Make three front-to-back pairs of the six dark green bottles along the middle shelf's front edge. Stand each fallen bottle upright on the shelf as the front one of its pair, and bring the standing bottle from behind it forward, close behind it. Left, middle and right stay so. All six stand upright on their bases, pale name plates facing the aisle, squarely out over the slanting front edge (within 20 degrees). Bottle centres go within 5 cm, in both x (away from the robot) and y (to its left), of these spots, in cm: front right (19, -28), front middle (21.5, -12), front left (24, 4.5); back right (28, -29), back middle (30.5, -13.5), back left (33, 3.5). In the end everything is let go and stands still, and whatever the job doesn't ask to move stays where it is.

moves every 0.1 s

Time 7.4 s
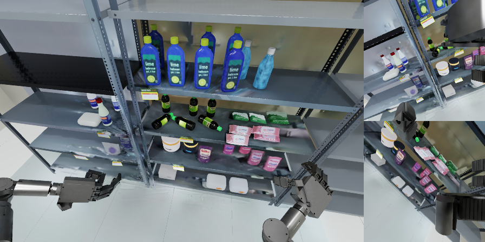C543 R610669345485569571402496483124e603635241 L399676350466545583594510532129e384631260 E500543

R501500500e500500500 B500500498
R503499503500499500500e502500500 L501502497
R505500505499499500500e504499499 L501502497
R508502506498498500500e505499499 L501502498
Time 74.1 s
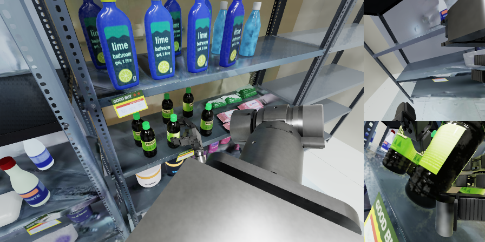C538 R490645409401508511489492401058e572628341 L355677207412545514520511597129e425631149 E441538

R500500500499500499540
R500500500500500499540
R500501500500500500540
R500500501500500500520
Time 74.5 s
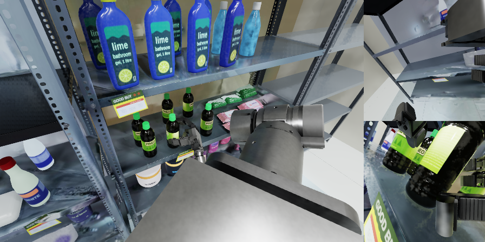C538 R489645409401509511488492401090e572628341 L355677207412545514520511597129e425631149 E441538

R500500500500500500515
R500500500500500500506
hold
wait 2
R500492499499502496500
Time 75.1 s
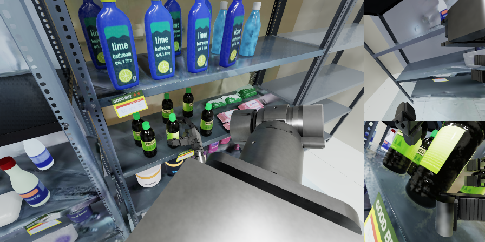C538 R489645409401509511488492401100e572628341 L355677207412545514520511597129e425631149 E441538

R501483497498504492500
R500474497498506489495
R500470497498507487495
R500471497497507486493
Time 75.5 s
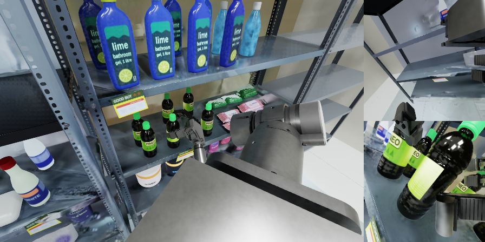C538 R489633409407529522476493403095e580627339 L355677207412545514520511597129e425631149 E441538

R499474497496508485500
R498478498496507485496
R497482500495507485494
R497488501495508484496
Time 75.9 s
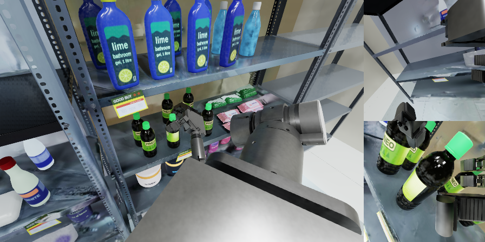C538 R490625408422555530462496408083e578628336 L355677207412545514521511597129e425631149 E441538

R497491502495508483494
R497492503494508483495
R497492503494508483500
R498490503495508482500e463507507
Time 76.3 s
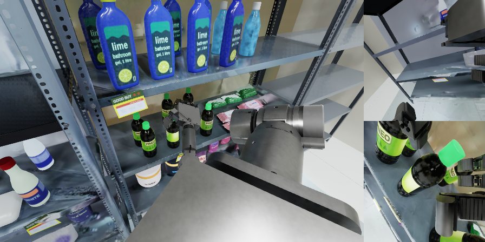C538 R489622410446578533450502413073e565632335 L355677207412545514520511597129e425631149 E441538

R499487504495508481500e459504510
R500482504495507481500
R499479503495507481500
R499482503496506485500
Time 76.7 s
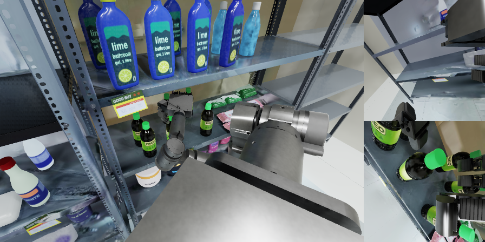C538 R490616411474591531443511419073e548632339 L355677207412545514520511597129e425631149 E441538

R499485502497505490500
R500492501498503495500
R499498500
hold
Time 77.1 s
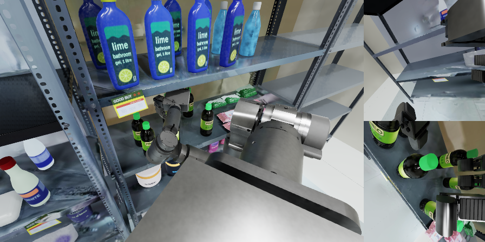C538 R489611412483594529441514421073e539631341 L355677207412545514520511597129e425631149 E441538

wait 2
R499510500
R497521500
R498519499
R500513499
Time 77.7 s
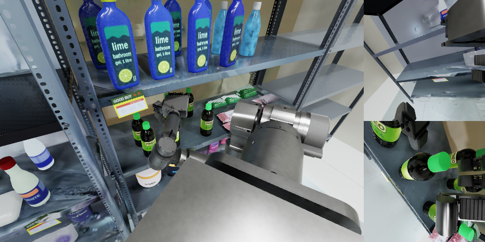C538 R488618411483594529441514421073e542632339 L355677207412545514520511597129e425631149 E441538

R500506500500500500460
R500502500500500500460
R500500500500500500486
R500500500500500500481
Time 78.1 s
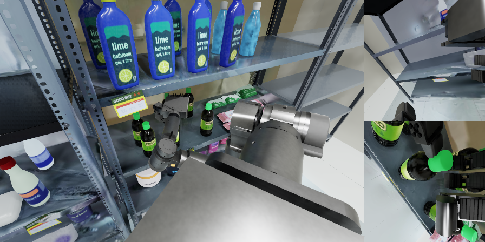C538 R488619411483594529441514421018e542632339 L355677207412545514520511597129e425631149 E441538

hold
hold
hold
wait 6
R499494501500499500500
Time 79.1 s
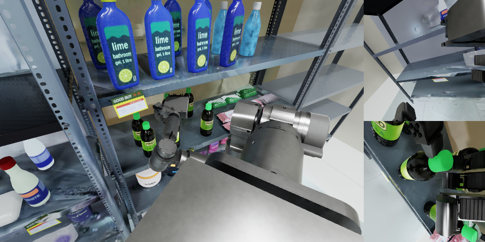C538 R488619411484595528441514420015e544632339 L355677207412545514520511597129e425631149 E441538

R499488502500498500500
R495492509500485500500
R491497517500473500500
R491500518500470499500
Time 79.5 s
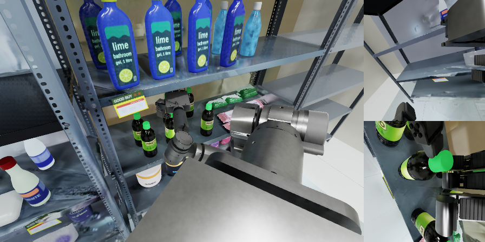C538 R486617415478595524459513410015e554631345 L355677207412545514520511597129e425631149 E441538

R492501518501470499500
R494501515501471499500
R495501512500472499500
R497502507500475499500e549460511
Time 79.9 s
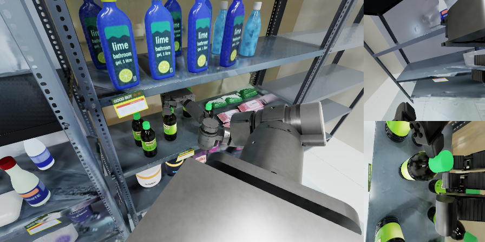C538 R483617422468594510506513401015e586615356 L355677207412545514520511597129e425631149 E441538

R500500505501477498500e533472502
R502502503501480498500
R502501502501482499500
R502501501500481499500
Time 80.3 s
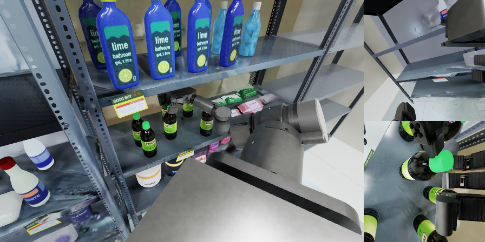C538 R483617424468595501536513408015e591611353 L355677207412545514520511597129e425631149 E441538

R503500500500481500500
R504499498500478501500e472515502
R504499496499475501500
R507498492499473501500
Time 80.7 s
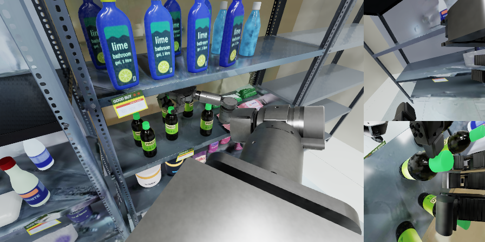C538 R485618423470595489566513426015e582615356 L355677207412545514520511597129e425631149 E441538

R510497489500472501500
R513498486500471501500
R515498484499470501500
R514499485499472500500
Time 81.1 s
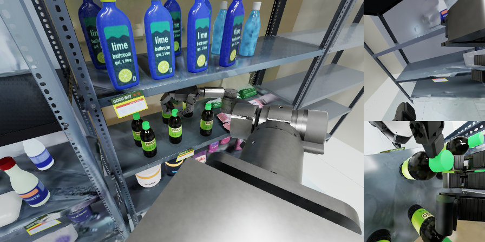C538 R490618417475594478589513457015e578606370 L355677207412545514520511597129e425631149 E441538

R513499487500474500500
R508502493500486500500
R502504499500496500500
R500506500
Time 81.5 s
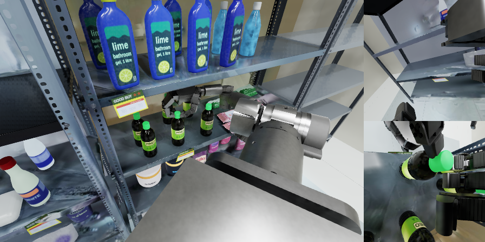C538 R493619414482594473597513479015e572597380 L355677207412545514520511597129e425631149 E441538

R500505500
R500503500
hold
hold
hold
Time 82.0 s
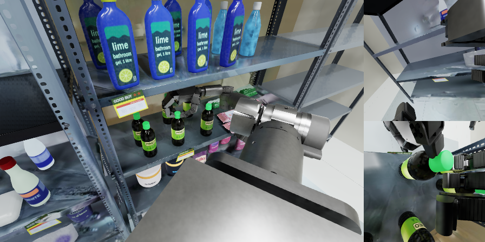C538 R493619414481594472597514480015e571597380 L355677207412545514520511597129e425631149 E441538

R500501500500501500540
R500500500500501500540
R500500500500500500527
R500500500500500501514
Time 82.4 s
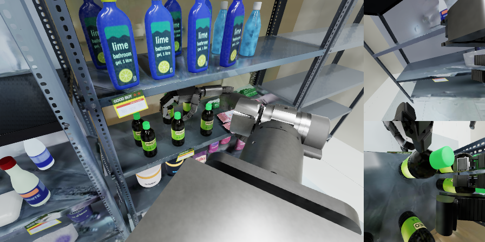C538 R493620414481594473597514479057e572597380 L355677207412545514520511597129e425631149 E441538

R500500500500500500506
hold
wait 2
R502497513500504500500
R504494527500509500500
